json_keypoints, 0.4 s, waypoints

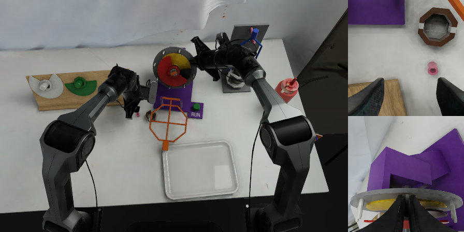R 525 -85 184, 49 51 -70, -49 -50 -71, 5. L 420 134 65, 13 -2 -99, -98 14 -13, 53. Camera -5 -8 871, 42 0 -91, -2 -100 -1
{"right": {"points": [466.1, -146.9, 268.3, 531.4, -78.8, 193.1, 519.2, -91.4, 175.3]}, "left": {"points": [404.3, 136.2, 183.7, 384.4, 138.8, 59.9, 456.3, 128.7, 69.7]}}

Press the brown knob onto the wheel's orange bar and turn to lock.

{"right": {"points": [464.9, -144.9, 268.7, 528.3, -77.6, 191.5, 518.5, -87.7, 177.3]}, "left": {"points": [405.0, 145.0, 180.1, 361.9, 122.5, 64.4, 434.0, 106.9, 64.1]}}
